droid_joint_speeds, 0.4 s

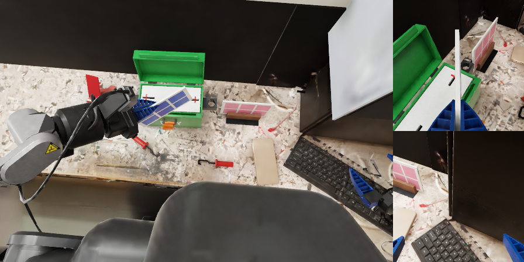R joints 47 -38 -48 -125 75 -59 33, 242 -414 268, 74 32 -59, 41 -91 2, 102. L joints 6 75 -5 -132 -91 -31 -58, 351 151 277, 49 -70 -52, -83 -55 -4, 5. Camera 125 17 914, 26 2 -97, 8 -100 0

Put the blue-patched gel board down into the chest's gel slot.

[0.00, 0.00, 0.00, 0.00, 0.00, 0.00, 0.00, 0.00, -0.54, -0.04, -0.25, 0.35, 0.39, -0.44, 0.44, 1.00]
